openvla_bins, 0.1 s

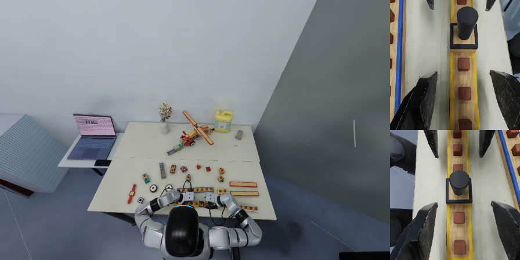R 69 460 935, -71 41 57, 8 -76 64, 51. L -11 467 948, 71 50 50, -6 75 -66, 53. Camera 1066, -1 -65 -76

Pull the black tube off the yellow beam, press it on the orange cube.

128 128 128 128 128 128 158 128 128 128 128 128 128 158
